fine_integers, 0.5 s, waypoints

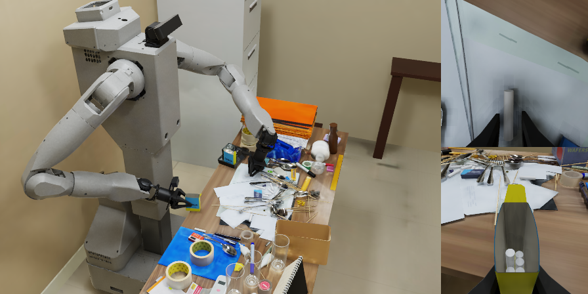R 275 -155 40, 93 23 -29, 24 -97 -1, 25. L 459 161 20, -31 -16 -94, -46 89 0, 20. Camera 890 -1451 1310, -28 78 -56, 94 34 0
27523,-15505,3956,-23962,-2864,-17697,2529,45918,16147,1981,6637,-27148,1250,2042

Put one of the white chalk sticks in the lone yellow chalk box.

27523,-15506,3956,-23990,-2845,-17669,2223,45918,16147,1981,6640,-27148,1249,787
